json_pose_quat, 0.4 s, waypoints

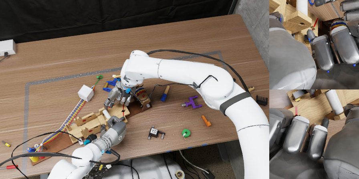R 513 104 104, -56 54 -63, -41 49 77, 35, tips -64 -140 233, -60 -184 233, -30 -145 134, -9 -147 131, 10 -154 122. L 455 112 73, 87 22 -43, 25 -97 2, 54, tips -67 137 226, -66 202 227, -30 153 127, -9 155 123, 10 161 115. Camera 47 80 1131, 46 -9 -88, -19 -98 0
{"right": {"position": [0.513, 0.104, 0.104], "rotation": [0.180, 0.325, -0.844, -0.388], "gripper": 0.035, "thumb": [-0.064, -0.140, 0.233], "index": [-0.060, -0.184, 0.233], "middle": [-0.030, -0.145, 0.134], "ring": [-0.009, -0.147, 0.131], "little": [0.010, -0.154, 0.122]}, "left": {"position": [0.455, 0.112, 0.073], "rotation": [0.057, -0.839, -0.114, -0.529], "gripper": 0.054, "thumb": [-0.067, 0.137, 0.226], "index": [-0.066, 0.202, 0.227], "middle": [-0.030, 0.153, 0.127], "ring": [-0.009, 0.155, 0.123], "little": [0.010, 0.161, 0.115]}}

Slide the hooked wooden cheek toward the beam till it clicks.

{"right": {"position": [0.568, 0.106, 0.175], "rotation": [0.175, 0.326, -0.845, -0.386], "gripper": 0.038, "thumb": [-0.064, -0.141, 0.233]}, "left": {"rotation": [0.056, -0.839, -0.113, -0.529], "gripper": 0.057, "thumb": [-0.067, 0.137, 0.225], "index": [-0.066, 0.201, 0.227]}}
